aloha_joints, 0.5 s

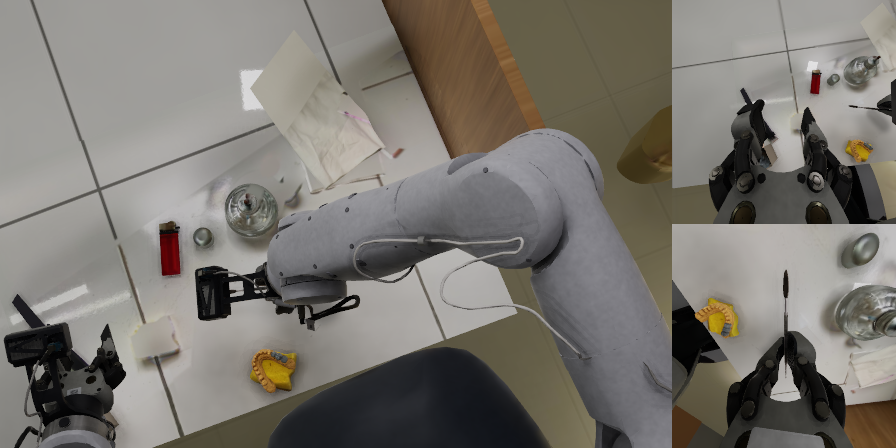R joints 23 -95 -55 -91 25 3 23, 353 43 65, 7 25 -97, 97 -26 0, 3. L joints 117 -52 -98 -136 55 13 -44, 362 290 176, 76 -11 -64, -14 -99 0, 48. Camera 194 9 1265, 17 -7 -98, -37 -93 0
[2.045, -0.901, -1.703, -2.366, 0.952, 0.226, -0.762, 0.40, 0.394, -1.660, -0.951, -1.584, 0.437, 0.046, 0.403, 0.03]

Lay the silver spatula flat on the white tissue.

[2.052, -0.900, -1.708, -2.369, 0.949, 0.226, -0.765, 0.40, 0.444, -1.590, -0.960, -1.647, 0.462, 0.067, 0.398, 0.00]
